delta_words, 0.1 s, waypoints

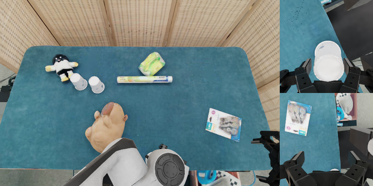R 341 463 -22, 0 100 1, -11 1 -99, 85. L 67 691 -39, 0 100 0, -44 0 -90, 61. Camera 768, 0 93 37, 100 0 0

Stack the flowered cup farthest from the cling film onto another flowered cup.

R right 0 tipnear 1 L down 14 away 1 tipaway 0 close 5
